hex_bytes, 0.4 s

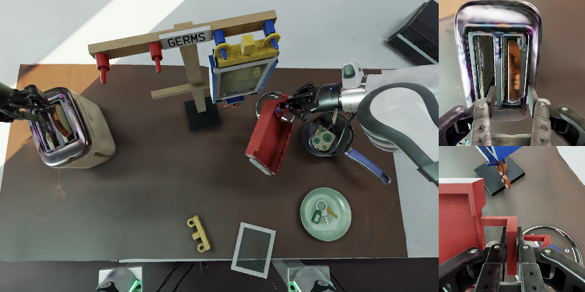R 221 568 224, -68 72 15, 36 15 92, 12. L -487 505 165, -1 100 0, 89 1 47, 46. Camera 763, 2 99 15, 100 -2 0

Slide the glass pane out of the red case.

6B24DAAA47B94EAABFFFF8008008008008008007B7
